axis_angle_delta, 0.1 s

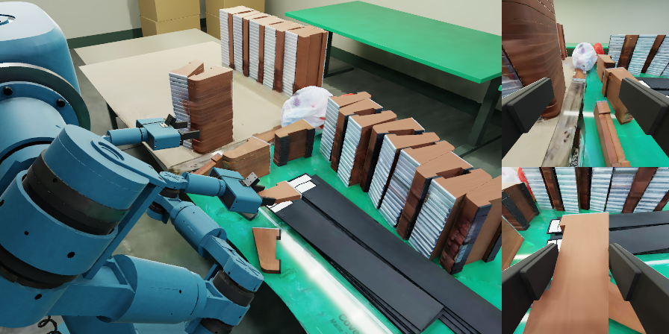R 492 -75 131, 86 -7 -50, -9 -100 -2, 51. L 445 285 186, 98 3 -21, 3 -100 1, 72. Camera 5 -720 801, 46 67 -58, 83 -56 0

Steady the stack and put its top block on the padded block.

right position: -5.9 -6.1 -6.3; rotation: -0.20 -0.03 -0.98 5.7; gripper: 3.0
left gripper: 7.2
